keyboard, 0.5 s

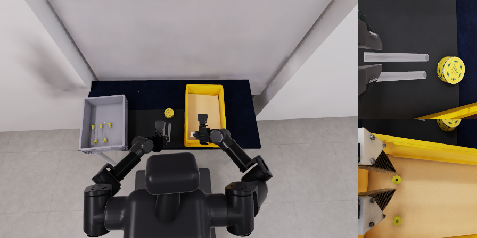R 148 1309 452, -1 93 37, 100 0 3, 35. L -102 1327 438, 3 86 50, 100 0 -5, 25. Camera 1385, 1 92 39, 100 -1 0

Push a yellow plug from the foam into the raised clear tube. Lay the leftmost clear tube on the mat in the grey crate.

R> f33 w14 L> d1 f34 w20
